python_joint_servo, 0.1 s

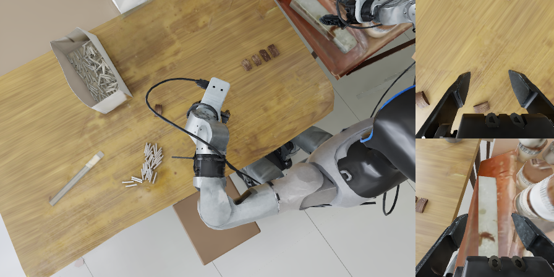R joints -43 -69 10 -2 90 70 -18, 354 -232 58, 66 14 -74, 21 -98 1, 76. L joints -67 93 -52 -18 -61 57 -42, 277 195 35, 28 -38 -88, -80 -60 0, 63. Camera 116 299 742, 14 -7 -99, -50 -87 -1
right.servo_j([-0.759, -1.204, 0.175, -0.040, 1.575, 1.224, -0.312])
right.gripper.move(0.076)
left.servo_j([-1.174, 1.621, -0.907, -0.310, -1.061, 1.001, -0.741])
left.gripper.move(0.063)

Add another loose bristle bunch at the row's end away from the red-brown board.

left.servo_j([-1.117, 1.762, -0.891, -0.336, -1.170, 0.991, -0.681])
left.gripper.move(0.064)
